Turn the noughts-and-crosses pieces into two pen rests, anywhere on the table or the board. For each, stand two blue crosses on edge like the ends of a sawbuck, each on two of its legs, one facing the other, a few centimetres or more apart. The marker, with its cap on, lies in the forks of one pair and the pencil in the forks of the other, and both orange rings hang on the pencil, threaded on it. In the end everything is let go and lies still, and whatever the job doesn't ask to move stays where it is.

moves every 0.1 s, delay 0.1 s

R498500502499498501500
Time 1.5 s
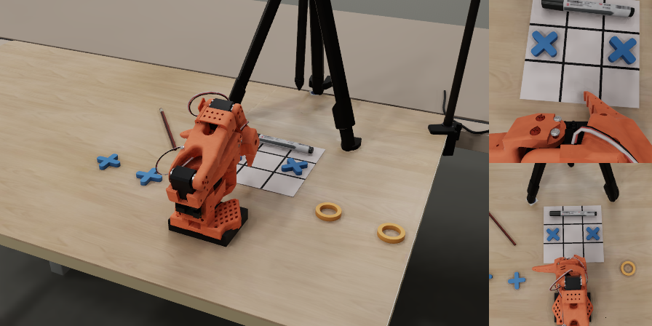C531 R495633471520587546594497465114

R495502502497496502500
R488502504494491504494
R484499508493488504494
R481500507491487504478
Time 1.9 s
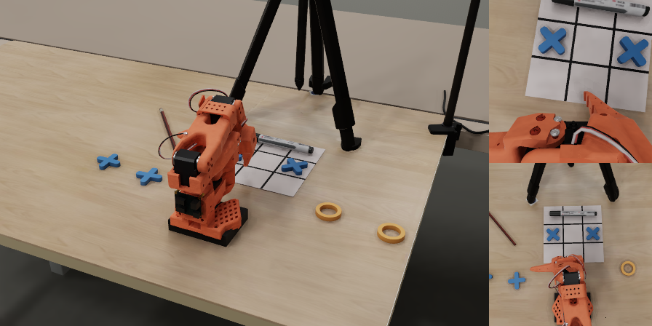C531 R492634473511591541597499475109

R480500507490486504481
R479500506490486503466
R478500504491486502476
R477499503491486501471
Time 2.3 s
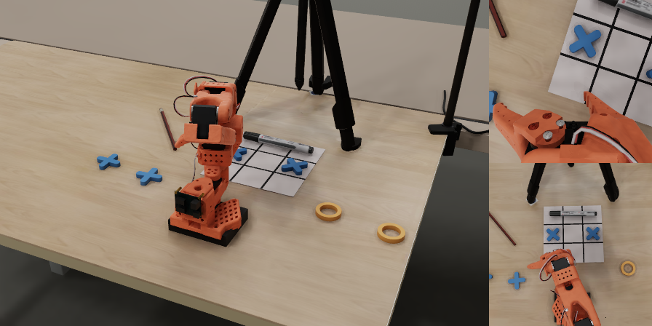C531 R484633476500595530600502494071

R476499502491486501482
R476499500491487500481
R476499499491487499489
R476499497490486498493
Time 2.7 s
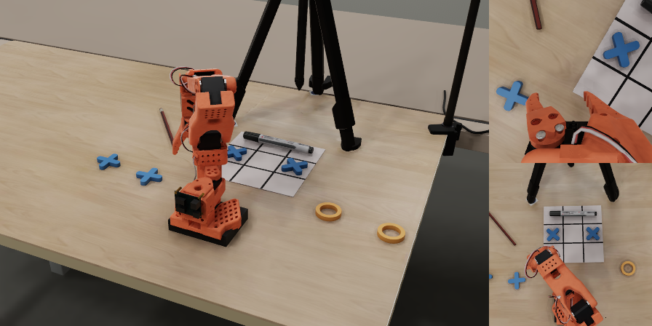C531 R474632478495598520599503512046

R476500495490486497500
R476500493491487497500
R476499490491487496500
R478499490492488495500
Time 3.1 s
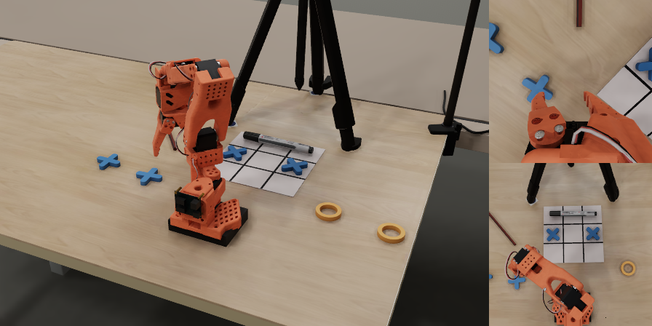C531 R464632476496600506596502529044

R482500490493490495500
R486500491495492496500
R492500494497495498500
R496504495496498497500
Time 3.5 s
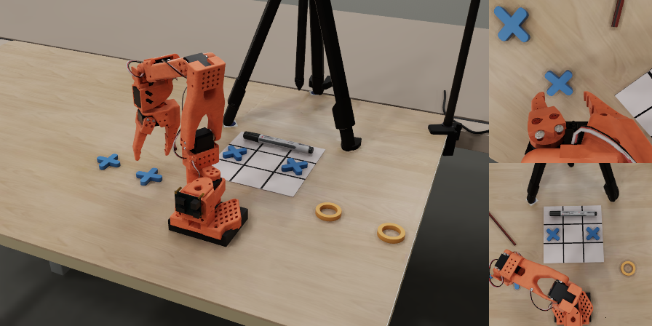C531 R458632474500600500592500539044

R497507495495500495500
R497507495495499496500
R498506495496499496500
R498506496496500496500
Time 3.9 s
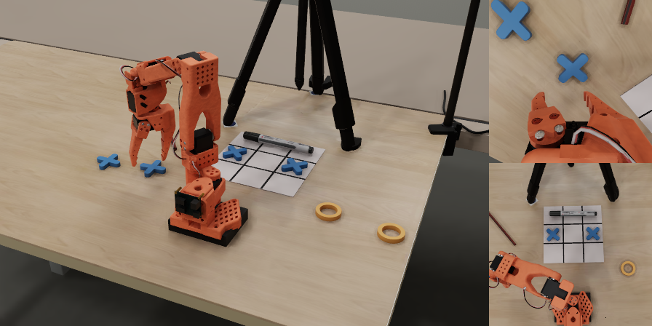C531 R457634473505600494592498539044

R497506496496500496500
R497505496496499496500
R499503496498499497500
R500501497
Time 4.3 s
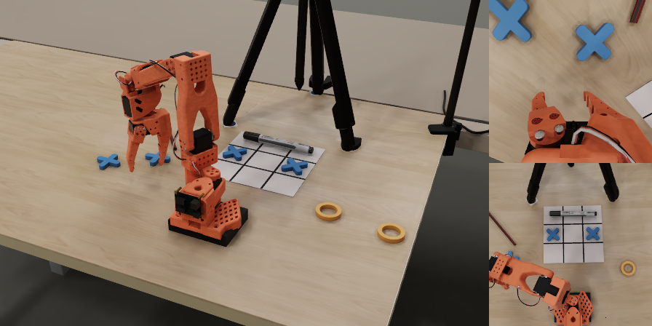C531 R456636473508599490592496538044

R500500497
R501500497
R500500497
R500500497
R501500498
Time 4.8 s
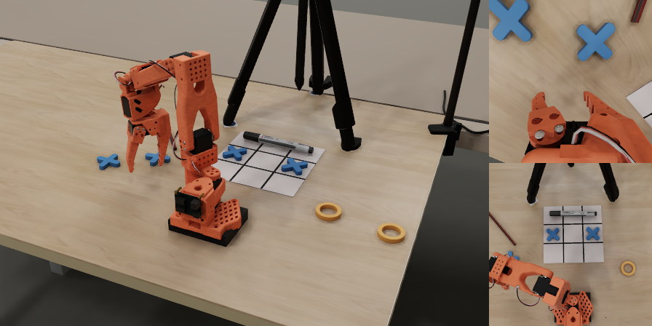C531 R456636473508599490592496539044

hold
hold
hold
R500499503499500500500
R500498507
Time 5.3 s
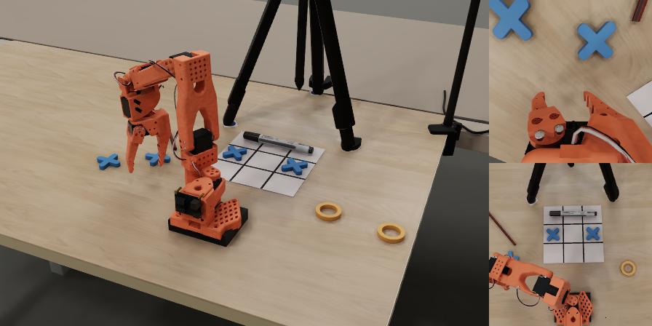C531 R456636472509599489592495539044

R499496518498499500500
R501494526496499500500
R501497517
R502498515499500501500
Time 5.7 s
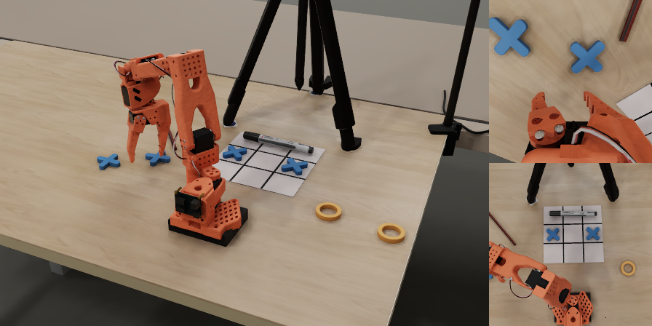C531 R456634479510599486592496540044

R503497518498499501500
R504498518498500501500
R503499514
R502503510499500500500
